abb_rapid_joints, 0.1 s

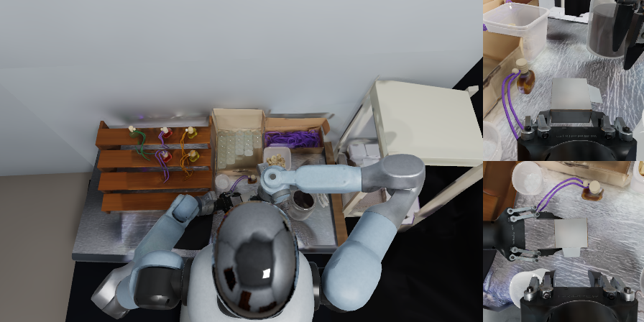R joints 26 53 -79 119 153 -23 63, 305 -29 101, -2 16 -99, 34 -93 -15, 50. L joints 65 -55 -5 -105 -3 21 42, 350 22 13, 29 -73 -62, -93 -36 0, 60. Camera -33 16 1281, 41 2 -91, 3 -100 -1
T_ROB_R: MoveAbsJ [25.6,53.2,-78.6,118.8,153.1,-22.6,62.6], vmax, fine, tool0;
T_ROB_R: g_MoveTo 49.7;
T_ROB_L: MoveAbsJ [65.4,-55.1,-5.4,-105.4,-2.8,21.2,41.6], vmax, fine, tool0;
T_ROB_L: g_MoveTo 60.0;

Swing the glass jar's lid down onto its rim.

T_ROB_R: MoveAbsJ [22.3,42.8,-76.9,127.2,147.4,-21.5,58.2], vmax, fine, tool0;
T_ROB_R: g_MoveTo 48.8;
T_ROB_L: g_MoveTo 57.7;
